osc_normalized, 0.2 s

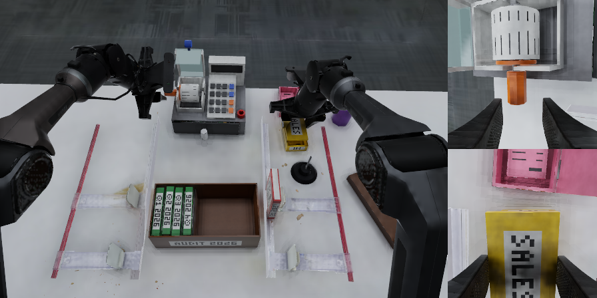R 497 -224 59, 14 6 -99, 3 -100 -6, 53. L 548 112 123, 47 -28 -84, -87 3 -50, 32. Camera 13 -38 692, 54 0 -84, 0 -100 0

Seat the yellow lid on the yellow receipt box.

[0.005, 0.000, -0.044, 0.000, 0.000, 0.000, 0.16, 0.000, 0.000, 0.000, 0.000, 0.000, 0.000, 0.35]
